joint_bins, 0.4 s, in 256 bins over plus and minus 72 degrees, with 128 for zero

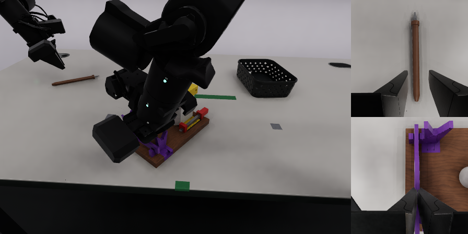R joints 69 116 62 -12 7 18, 163 66 46, 27 34 -90, 78 -63 0, 5. L joints 14 130 98 -49 25 74, 461 382 67, 20 -34 -92, -87 -50 0, 27. Camera -110 -2 301, 80 2 -60, 4 -100 2

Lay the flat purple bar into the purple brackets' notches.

128 129 128 129 128 128 0 128 128 128 128 128 128 86
